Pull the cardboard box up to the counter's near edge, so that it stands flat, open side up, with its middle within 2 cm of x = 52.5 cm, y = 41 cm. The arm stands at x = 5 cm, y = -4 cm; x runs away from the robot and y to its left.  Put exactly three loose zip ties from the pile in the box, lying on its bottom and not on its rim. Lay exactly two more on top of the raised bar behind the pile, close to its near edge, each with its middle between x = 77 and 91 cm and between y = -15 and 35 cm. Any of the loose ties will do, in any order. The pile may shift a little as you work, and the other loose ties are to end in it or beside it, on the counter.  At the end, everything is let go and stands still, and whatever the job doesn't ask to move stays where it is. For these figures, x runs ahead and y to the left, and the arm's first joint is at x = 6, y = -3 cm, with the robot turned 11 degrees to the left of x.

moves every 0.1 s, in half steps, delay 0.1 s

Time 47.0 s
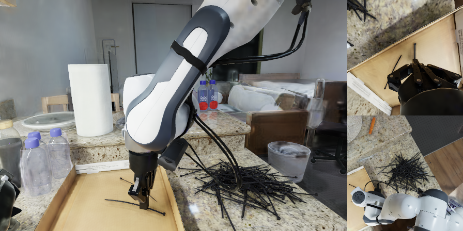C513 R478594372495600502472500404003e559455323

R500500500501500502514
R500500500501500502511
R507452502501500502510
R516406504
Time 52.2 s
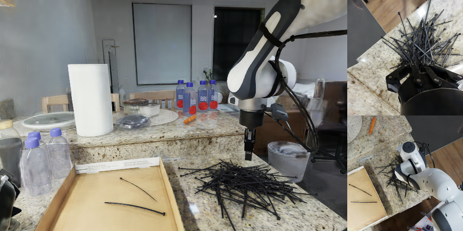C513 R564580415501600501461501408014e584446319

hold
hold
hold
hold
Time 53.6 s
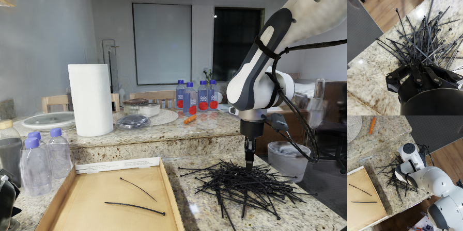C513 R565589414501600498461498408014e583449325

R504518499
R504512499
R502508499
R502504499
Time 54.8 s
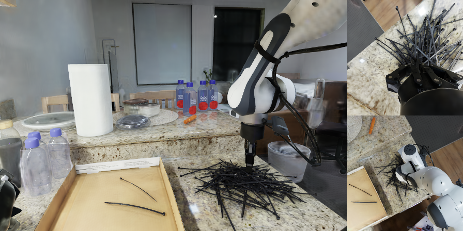C513 R565591414500600500462500408014e582449326

R502502493
R502502493500500500487
R502502493500500500487
R502502493500500500489
R502502491
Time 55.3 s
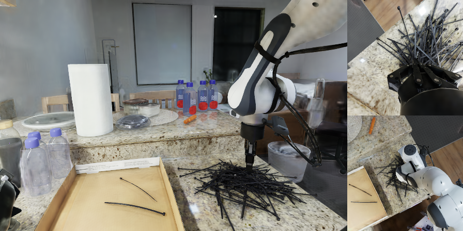C513 R565591415500600501462501408003e582449326

R502502491
R502502491
R500476492
R500448492
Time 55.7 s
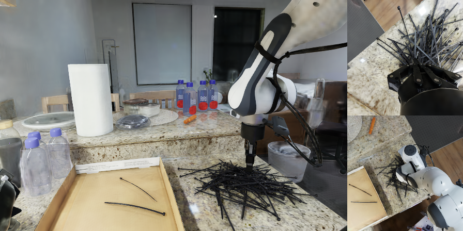C513 R565591414500600501462501408003e583449325

R480420475
R462396461
R436380437
R417374420
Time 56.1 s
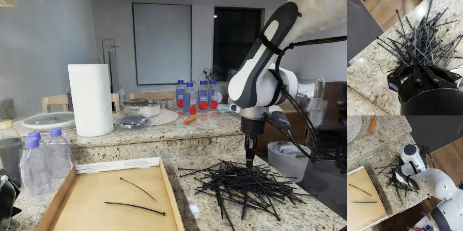C513 R563584411499600500462499407003e584447319

R409376408
R410378403
R443408431503504495497
R474438460503504495497
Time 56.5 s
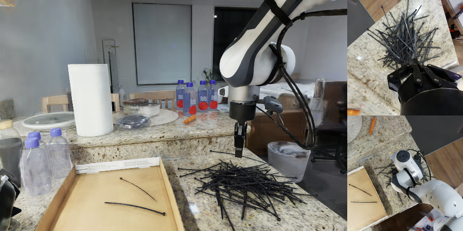C513 R549569399498600499464498407003e587443304

R498466486503504495497
R508482500503506495497
R506488505501506496497
R504486507503506495497
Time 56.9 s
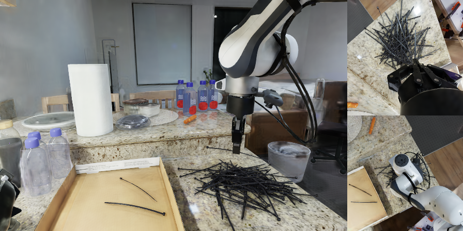C513 R546565394498600499464499407003e590443298

R504486507503504495497
R502486508
R500488506
R497490505
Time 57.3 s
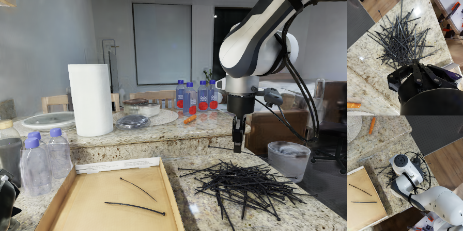C513 R547564395500600500462500408003e590443297

R497496503
hold
hold
hold
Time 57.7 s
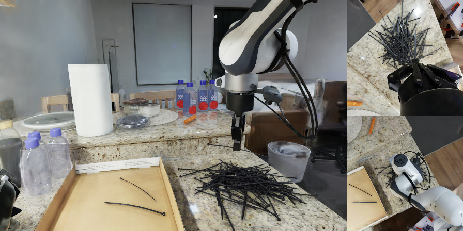C513 R547563395500600501461501408003e590443297

hold
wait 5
R472508489
R446512478498500499497
R422516468
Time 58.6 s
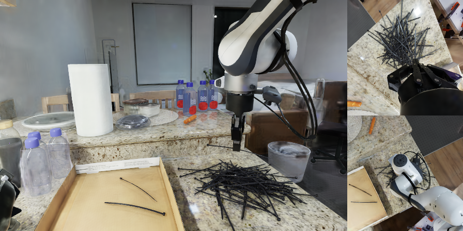C513 R546563395500600500462500408003e590443297

R407518465
R402518464499500498497
R401518468
R402518470
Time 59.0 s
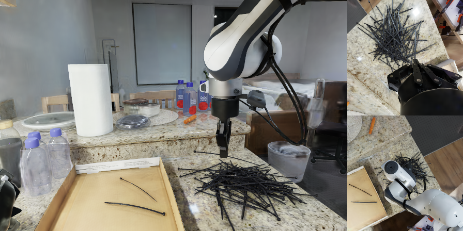C513 R534566388502600499462500407003e587443299

R402518472500502500497
R402520472
R400520473
R398520471500502500497
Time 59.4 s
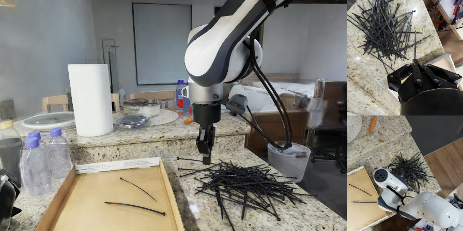C513 R521568383503600499462500407003e583443302

R399520473
R399522473
R399522473499502498497
R400522473
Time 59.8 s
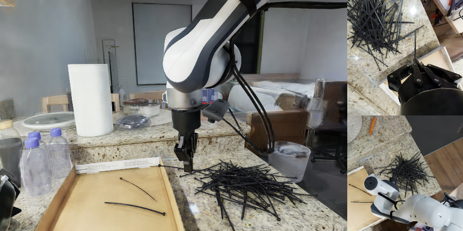C513 R507570377504600498462500407003e578444306

R400522471
R399522469
R401522468498500499497
R401520468
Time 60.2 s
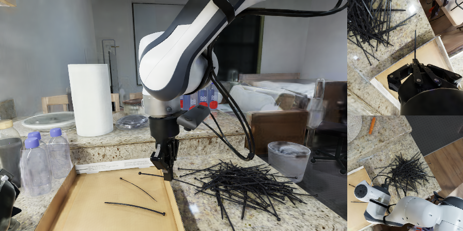C513 R494573372505600499462501407003e572446310

R401520468
R401520468497502497497
R408534468
R413548471
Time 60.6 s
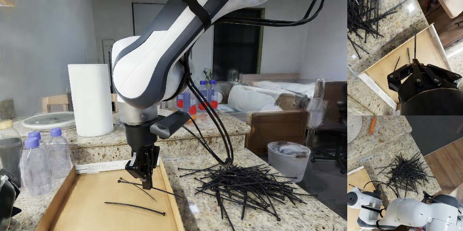C513 R480576367506600498462501407003e565450315

R422556475
R441546484
R458548491
R470544498
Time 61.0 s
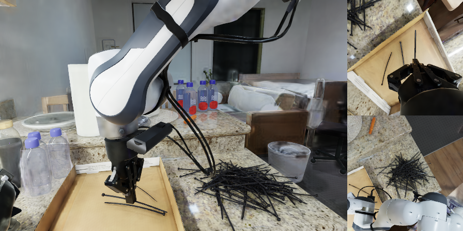C513 R471583363508600498462501407003e558454320

R479544500
R481540499
R483534499
R483528499
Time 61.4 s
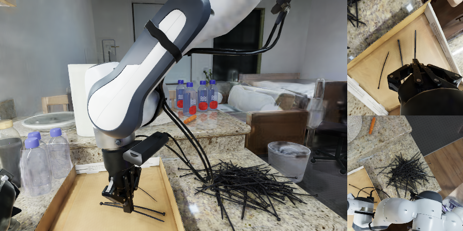C513 R470589362508600497462500408003e555457323

R484524501
R484522501
R486522502
R486520502
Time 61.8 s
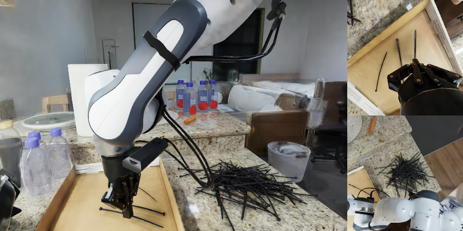C513 R469592362508600497462500407003e553458324

R486514502
R488510501
R488504501
R488502503
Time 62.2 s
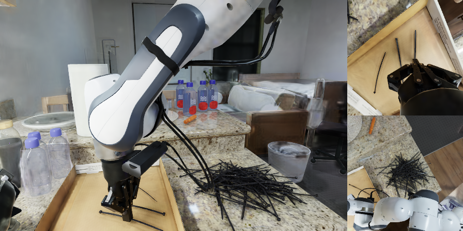C513 R469594362508600497462500407003e552459325

R488502503
R488502503
R492502502
R494502500
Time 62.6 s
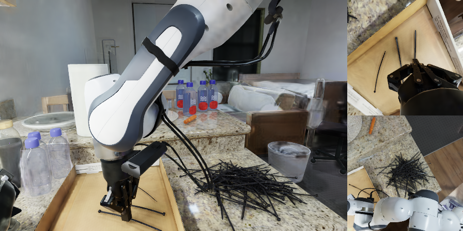C513 R468594362507600497462500408003e552459325

hold
hold
hold
hold
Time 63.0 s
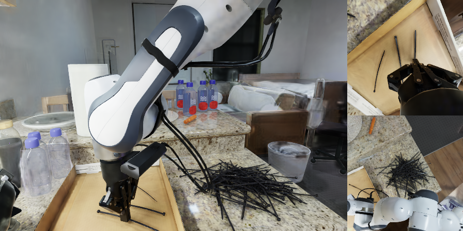C513 R467595362506600497462500408003e552459325

R500500500500500500514
R502500499500500500511
R507452502500500500510
R512404505
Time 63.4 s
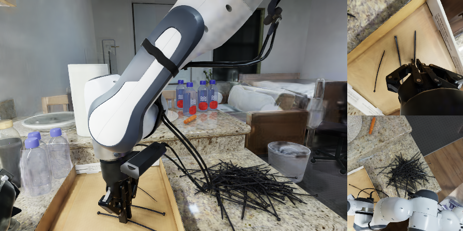C513 R467594362506600497462500408014e552459325

R539392514499496498500
R568396518498492499500
R591414520496488499500
R584448509496490499500
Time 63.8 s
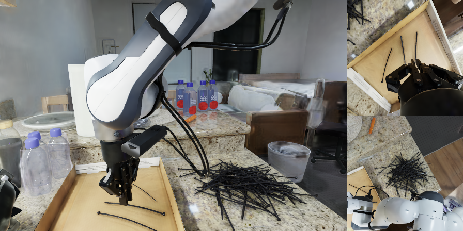C513 R469582366506600500462502407014e557455321

R594472508496486499500
R600488507494480500500
R608496513494476502500
R593496511495480504500
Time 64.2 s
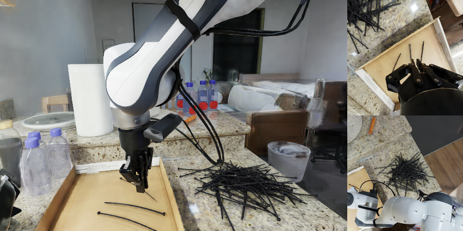C513 R480578370507600500468502405014e563451318

R593494513497478503500
R593494513497476505500
R601494517497474505500
R586492510497480505500
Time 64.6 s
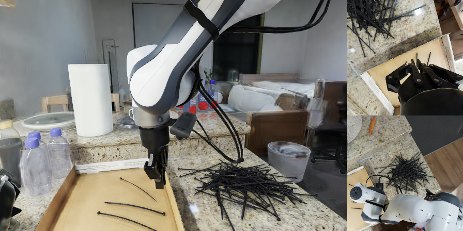C513 R491579375507600500478502403014e568449316

R589492514497478505500
R591492513498476507500
R599494517498474507500
R584494511498480507500
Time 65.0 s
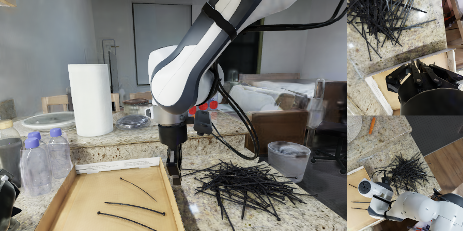C513 R503579380507600501487501401014e572447314

R587494512497478505500
R587494512497476505500
R594494517498474507500
R581494512498480507500
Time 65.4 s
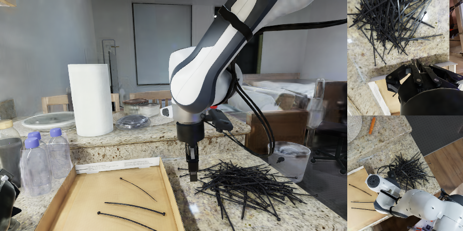C513 R514580384506600501497501400014e576446312

R582494512498478507500
R585494513498476507500
R592494517498474507500
R578494511500480506500
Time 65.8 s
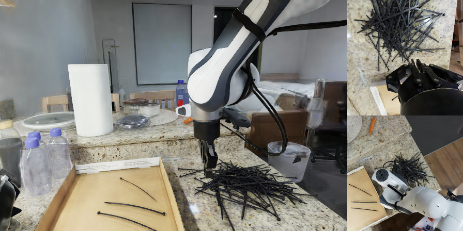C513 R526580389505600500507500400014e579445310

R581494512500478506500
R581496512500476506500
R590496518498474507500
R577496513498480507500
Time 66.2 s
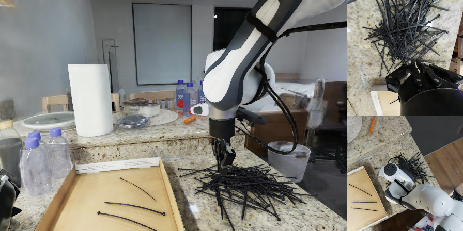C513 R537581393504600501517500402014e582444310

R579496515498480507500
R579496515500476506500
R582496516500474506500
R572494511500478506500
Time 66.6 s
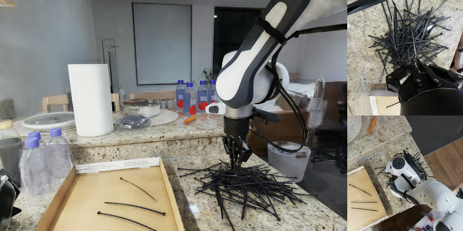C513 R549581398504600500527499404014e584444310

R565494508500480508500
R554494505500482508500
R547494503500484508500
R542496502500486506500
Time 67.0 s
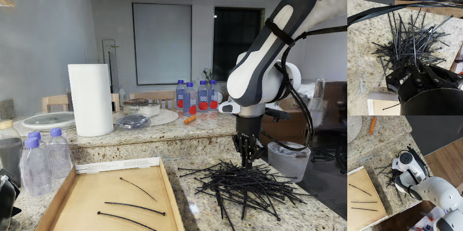C513 R559581402503600500535499406014e586444311

R535496500500488506500
R529496498500490506500
R522496498500490506500
R520496498500492506500
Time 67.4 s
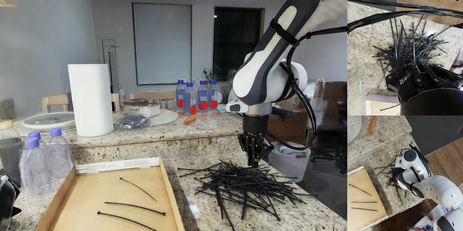C513 R564581403503600500539499408014e587444311

R520496498500492506500
R521498500500492506500
R516498499500492506500
R512498497500494506500
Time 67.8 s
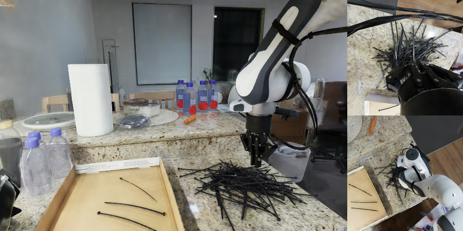C513 R567581404502600500541499409014e587444311

R505498496499496504500
R503498495
R503498495
R503498495
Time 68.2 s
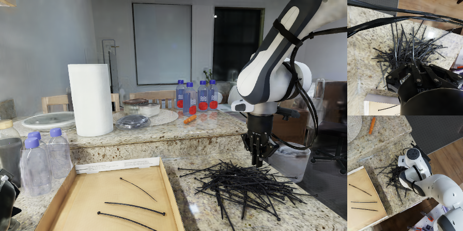C513 R567581404502600500542499409014e588444311

R503498495
R501498496
R498498494
R496498495
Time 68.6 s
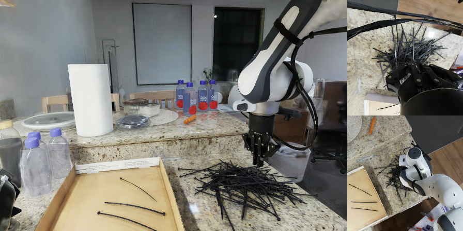C513 R568581404500600500543499410014e588444311

R496498495
R498498494
R501496496
R501496498
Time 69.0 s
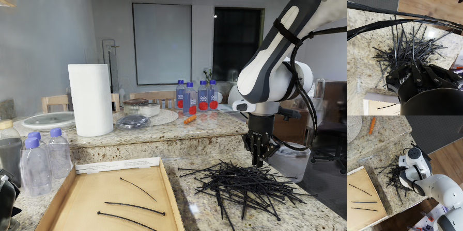C513 R568581404500600499543499410014e588444311

hold
hold
hold
hold
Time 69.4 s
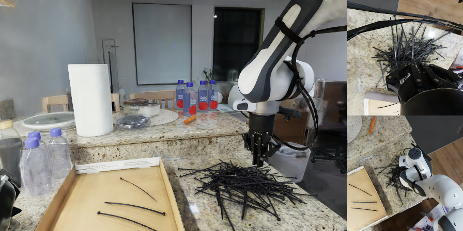C513 R568581404500600500543500410014e588444311

hold
R507520504
R512536505
R515546508
R513542509
R512542513
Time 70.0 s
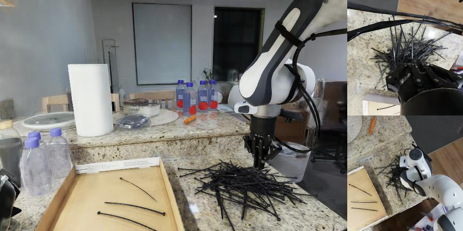C513 R569583403500600500543500410014e588444312

R510538514
R510534514
R510532514
R510530514
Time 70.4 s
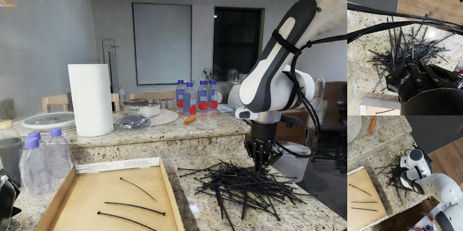C513 R570587403500600500543500410014e586445315

R510530514
R512530513
R510526514
R508520512
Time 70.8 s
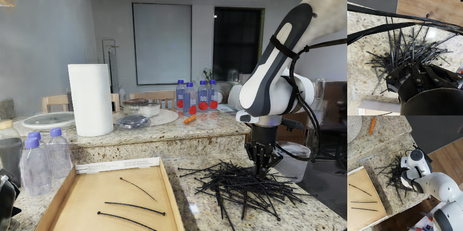C513 R571590404500600500543500410014e586446318

R506516513
R506512513
R506510513
R506510513
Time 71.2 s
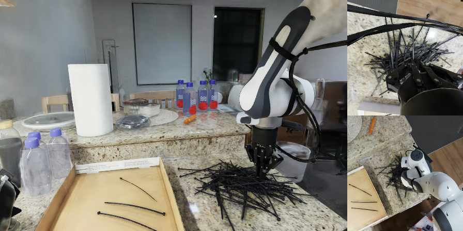C513 R571591404500600500543500410014e585446319

R503508512
R501506510
R498504507
R495502504
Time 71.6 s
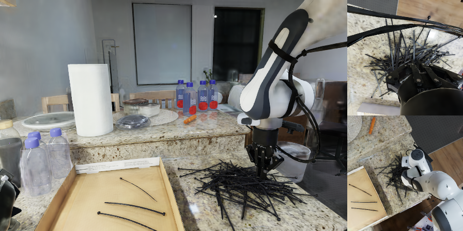C513 R572592405500600500543500410014e585447320

R496502501
R498502499
R497500497
hold
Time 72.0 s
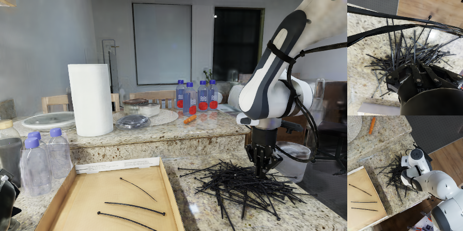C513 R572592406500600500543500410014e585447321

hold
hold
hold
hold
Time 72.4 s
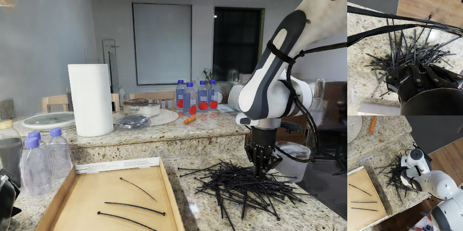C513 R571592406500600500544500410014e585447321

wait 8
R501500498500500500486
R501500498500500500486
R501500498500500500489
hold
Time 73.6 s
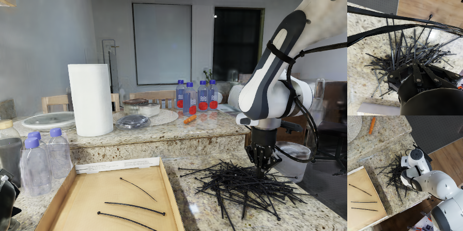C513 R572593406500600500543500410003e585447321

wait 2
R499470502
R499442502
R491416527501502502497
R486394552502504499497
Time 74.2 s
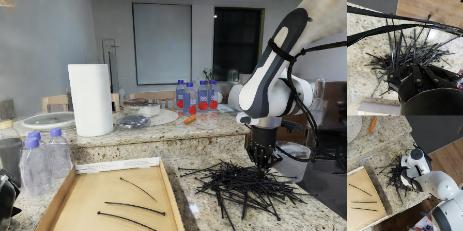C513 R571590405500600499543499410003e585446319

R479386587502508499497
R473386610501510498497
R469390623499512496497
R467398632499514496497
